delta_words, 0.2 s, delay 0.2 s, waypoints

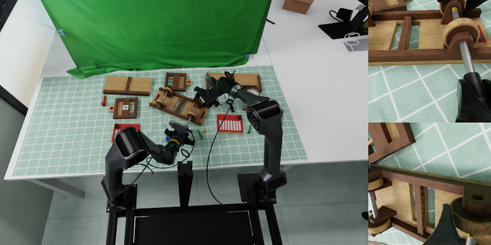R 83 899 614, -47 86 19, 79 50 -35, 48. L 9 907 458, 34 50 80, 91 4 -41, 16. Camera 951, 1 88 48, 100 -1 0

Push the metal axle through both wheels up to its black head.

R tipaway 0 close 3 L right 3 away 6 tipaway 0 close 16
